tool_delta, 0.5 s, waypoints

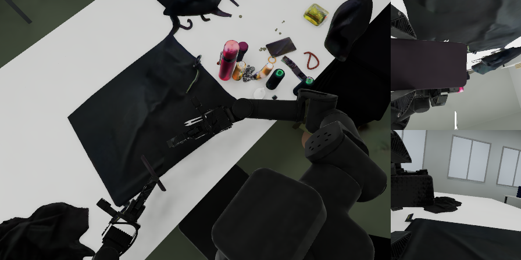R -111 845 160, -89 11 -44, 2 98 19, 99. L -156 853 40, 48 14 87, 28 -96 0, 79. Camera 994, 0 97 26, 100 0 0

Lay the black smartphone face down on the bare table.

R518525462482482468488 L482481478515476533459
